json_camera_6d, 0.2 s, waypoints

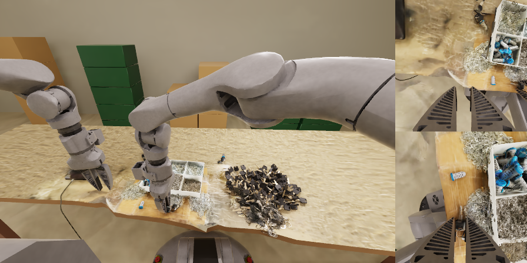R -125 295 620, 0 86 51, 27 -49 83, 22. L -348 205 597, 11 86 50, 99 -10 -5, 31. Base. Camera 590, 0 -86 -51
{"right": {"position": [-0.125, 0.295, 0.620], "rotation": [-0.964, -0.131, 0.231, 0.265, -0.492, 0.829], "gripper": 0.022}, "left": {"position": [-0.348, 0.205, 0.597], "rotation": [-0.008, -0.503, 0.864, 0.994, -0.099, -0.049], "gripper": 0.031}, "base": [0.000, 0.000, 0.000]}

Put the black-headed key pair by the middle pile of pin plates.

{"right": {"position": [-0.126, 0.294, 0.621], "rotation": [-0.963, -0.134, 0.233, 0.269, -0.491, 0.828], "gripper": 0.042}, "left": {"position": [-0.348, 0.205, 0.597], "rotation": [-0.008, -0.502, 0.865, 0.994, -0.100, -0.049], "gripper": 0.032}, "base": [0.000, 0.000, 0.000]}
